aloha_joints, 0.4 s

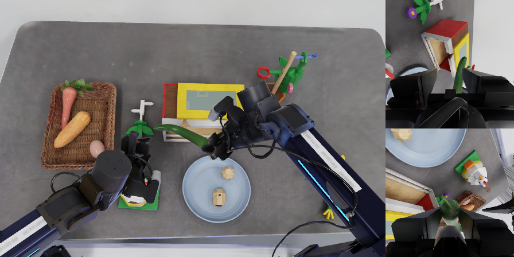R joints 28 90 82 -57 -31 -10, 279 -54 199, 6 62 -78, -71 58 40, 26. L joints -47 59 48 -22 -16 74, 265 92 209, 72 -40 -56, 55 -16 82, 42. Camera 11 10 865, 43 -3 -90, 0 -100 4
[-0.819, 1.030, 0.830, -0.378, -0.274, 1.286, 0.49, 0.483, 1.565, 1.434, -0.997, -0.533, -0.173, 0.30]

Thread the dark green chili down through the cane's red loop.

[-0.113, 1.187, 1.004, -0.906, 0.452, 1.722, 0.69, 0.419, 1.671, 1.741, -1.220, -0.213, -0.674, 0.22]
